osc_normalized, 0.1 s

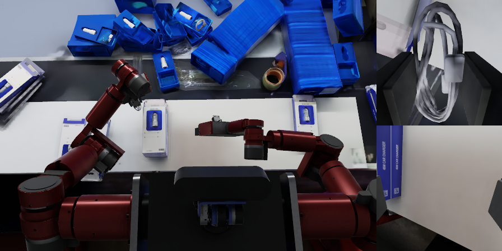R 317 -13 118, 16 47 -87, 9 -88 -46, 78. L 452 272 110, 0 0 -100, -41 91 0, 30. Camera -16 48 1285, 29 1 -96, -1 -100 -1

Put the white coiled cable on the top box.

[0.000, 0.000, 0.000, 0.000, 0.000, 0.000, -0.99, -0.024, -0.022, 0.016, 0.000, 0.000, 0.000, 0.31]
